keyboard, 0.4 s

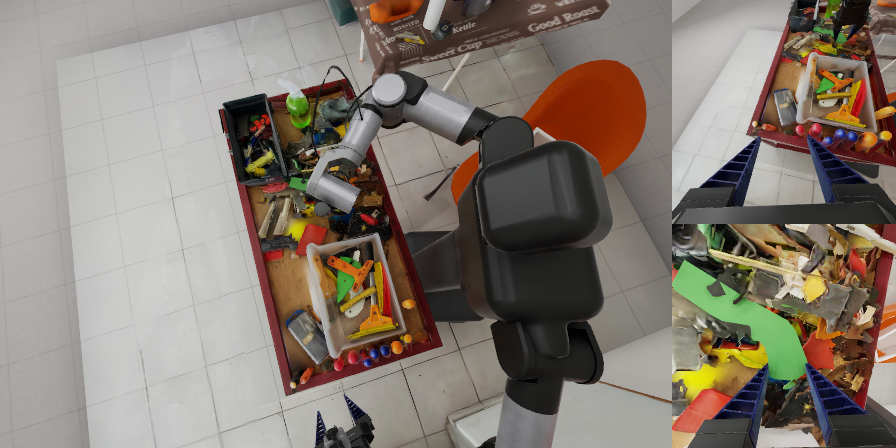R 11 993 342, 1 95 31, 91 -14 39, 53. L -2 840 -234, -37 66 65, 87 0 49, 70. Camera 1060, 1 97 25, 100 -1 0

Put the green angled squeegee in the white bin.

R> d49 r29 s15 q6 x41
